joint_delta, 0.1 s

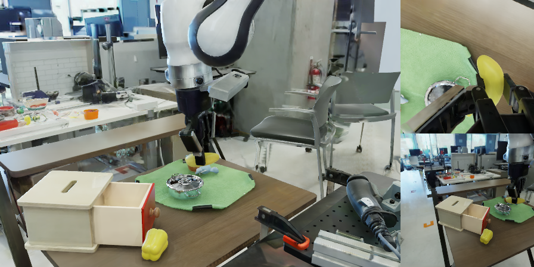R joints -6 30 19 -119 -27 141 8, 547 113 154, -5 -14 -99, -42 90 -10, 27. Camera -2 617 448, 71 -64 -30, -67 -74 0

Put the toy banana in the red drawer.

R539571531630516370427473
